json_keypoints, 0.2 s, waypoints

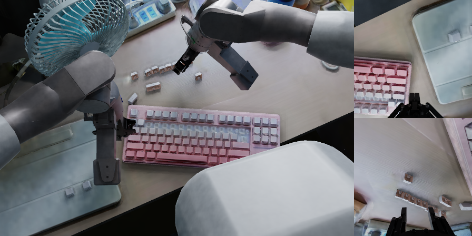R 509 -121 65, 26 17 -95, -52 85 1, 38. L 389 85 69, 0 0 -100, 33 95 0, 0. Camera 33 87 986, 35 -14 -93, -37 -93 0
{"right": {"points": [478.1, -141.0, 179.6, 524.6, -145.7, 65.3, 494.2, -96.2, 65.7]}, "left": {"points": [389.1, 84.6, 188.5, 392.4, 94.5, 68.6, 385.8, 75.6, 68.5]}}

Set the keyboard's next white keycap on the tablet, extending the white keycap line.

{"right": {"points": [478.3, -140.8, 179.7, 524.3, -144.9, 65.4, 494.6, -96.4, 65.8]}, "left": {"points": [411.0, 38.8, 189.6, 414.9, 47.3, 69.5, 406.6, 29.1, 69.6]}}
